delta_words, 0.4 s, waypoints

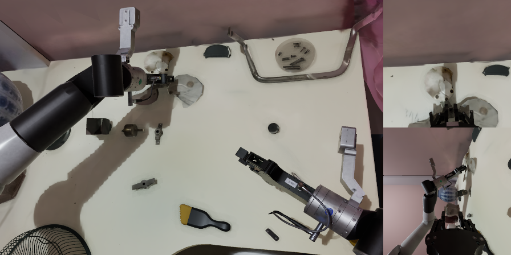R -66 574 185, -79 0 61, 0 100 0, 32. L -296 666 465, 7 86 50, 99 0 -13, 14. Camera 700, -27 87 40, 96 29 0

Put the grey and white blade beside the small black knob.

R right 0 tipaway 0 L left 2 up 26 near 7 tipaway 0 close 14
